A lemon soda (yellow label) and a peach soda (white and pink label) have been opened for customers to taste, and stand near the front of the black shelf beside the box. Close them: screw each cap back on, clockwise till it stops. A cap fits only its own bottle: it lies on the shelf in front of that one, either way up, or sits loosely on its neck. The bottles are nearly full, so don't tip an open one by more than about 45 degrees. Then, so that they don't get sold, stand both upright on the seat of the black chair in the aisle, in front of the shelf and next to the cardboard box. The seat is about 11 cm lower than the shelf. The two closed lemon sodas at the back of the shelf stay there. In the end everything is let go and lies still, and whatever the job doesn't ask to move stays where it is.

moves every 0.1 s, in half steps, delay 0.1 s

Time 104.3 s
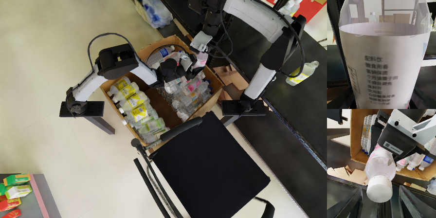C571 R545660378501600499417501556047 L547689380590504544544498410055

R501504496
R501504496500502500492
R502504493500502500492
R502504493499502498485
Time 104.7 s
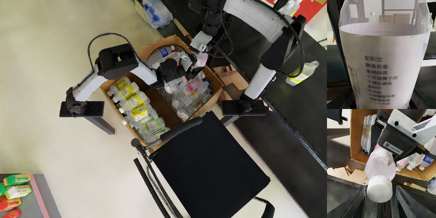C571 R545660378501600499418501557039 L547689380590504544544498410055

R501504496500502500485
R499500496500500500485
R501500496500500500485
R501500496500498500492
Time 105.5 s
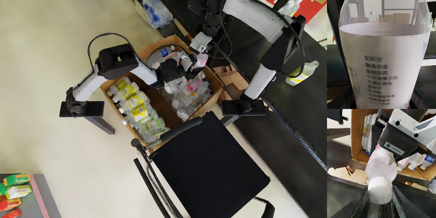C571 R545661378502600500418502557030 L547690380590504544544498410055

hold
R502512499
R502524499
R504530499
R502524499 L498494501
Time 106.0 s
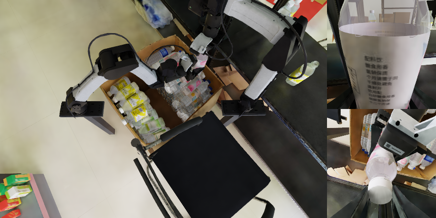C571 R545663378501600501418500557030 L547691379590506544544499410055

R502516499 L500486500
R500512500496546499490 L499484503
R500512500496594499490 L499484503
R500512500496634499490 L501484502
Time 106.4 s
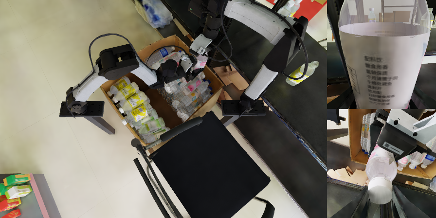C571 R546663378501600501423500564030 L547692379590506544544499410055

R500512500496654499490 L499484503
R502512499496662499490 L499488503
R502510499496666499490 L499490503
R503508501496670499490 L499492503
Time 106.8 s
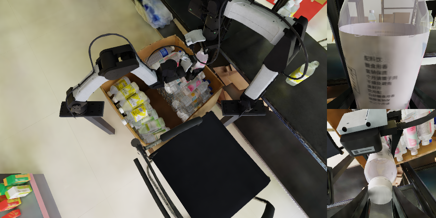C571 R545664378501600501483499599030 L547691379590505544544499410055

R503508501496672499490 L499492503
R503508501497672497490 L499492503
R503508503497674497490 L499492503
R504508505497674497490 L499492504
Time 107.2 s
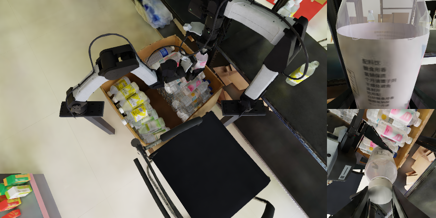C571 R545664377500600499558500581030 L547691379590505543543499410055

R506506506498676494490 L498494505
R506506506498678494490 L498494505
R505506507499682496490 L495496510500494500500
R505506507499688496490 L495498510501494502508
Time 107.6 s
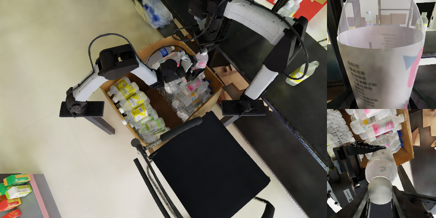C571 R545664377501600499598499519030 L548690378591504541541497409056

R505506507497692497490 L495502510503494503500
R505506507497694499490 L494508508503494503500
R502506506497692499490 L496516506501496504500
R501506504496644499490 L498522505500498506500
